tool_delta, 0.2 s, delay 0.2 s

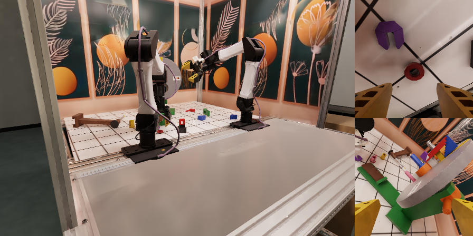R 58 50 1254, -92 28 -27, -39 -64 66, 92. L -87 282 916, 1 100 0, 99 -1 -13, 56. Camera 328, 0 26 96, 100 0 0

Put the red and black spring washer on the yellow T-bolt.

R500500500500500500501 L505499522501500497501
